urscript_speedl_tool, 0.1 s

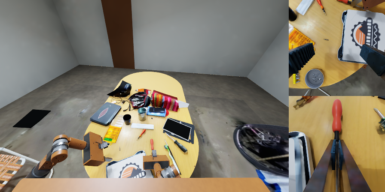R 74 798 295, -3 77 64, 100 0 4, 5. L -219 655 259, 43 88 20, 43 0 -90, 88. Base. Camera 820, 1 63 78, 100 -1 0

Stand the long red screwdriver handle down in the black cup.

speedl(in_tool([0.058, -0.008, -0.046, 0.03, 0.07, 0.00]), a=5) # right
rq_move(255) # right
speedl(in_tool([0.000, 0.000, 0.000, 0.00, 0.00, 0.00]), a=5) # left
rq_move(0) # left
set_base([0.000, 0.000, 0.00])
